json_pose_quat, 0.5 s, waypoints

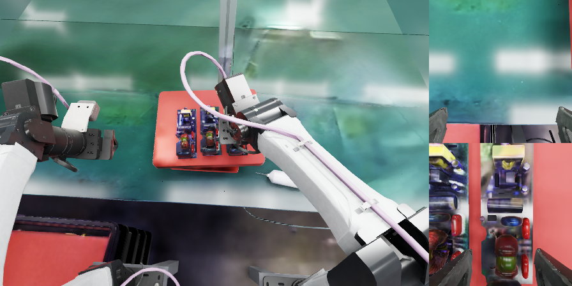R 386 -44 167, 43 5 -90, 10 -99 -1, 49. L 313 313 198, 40 1 -92, 1 -100 0, 89. Camera 91 0 696, 44 2 -90, 5 -100 0
{"right": {"position": [0.386, -0.044, 0.167], "rotation": [0.015, -0.974, -0.049, -0.221], "gripper": 0.049}, "left": {"position": [0.313, 0.313, 0.198], "rotation": [0.002, -0.979, -0.005, -0.203], "gripper": 0.089}}

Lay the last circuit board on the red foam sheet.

{"right": {"position": [0.368, -0.073, 0.227], "rotation": [0.007, -0.978, -0.043, -0.204], "gripper": 0.054}, "left": {"gripper": 0.090}}
